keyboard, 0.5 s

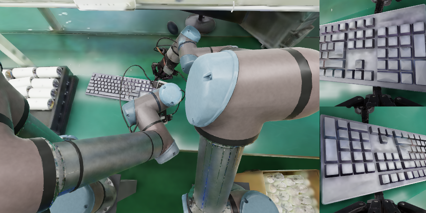R -41 737 487, -51 85 -13, -83 -45 32, 0. L -70 743 327, -30 92 26, 93 35 -14, 0. Camera 768, -3 91 40, 100 3 0

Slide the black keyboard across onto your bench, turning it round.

R> a1 s3 q1 x1 L> d4 s4 q2
